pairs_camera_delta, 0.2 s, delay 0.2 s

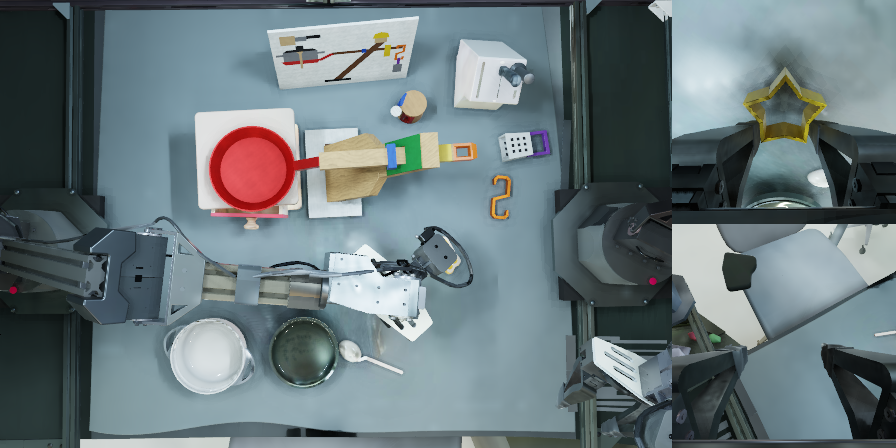R 330 253 658, -39 67 63, -86 -52 2, 60. L 61 113 813, -7 11 99, 65 76 -4, 37. Camera 848, 1 -5 -100

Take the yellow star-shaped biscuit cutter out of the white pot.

R: position x=+0 y=+0 z=+0 rotation rx=-0.1 ry=+0.0 rz=+0.0 grip=+1 | L: position x=-3 y=+0 z=+14 rotation rx=+0.1 ry=-0.5 rz=-0.1 grip=-37
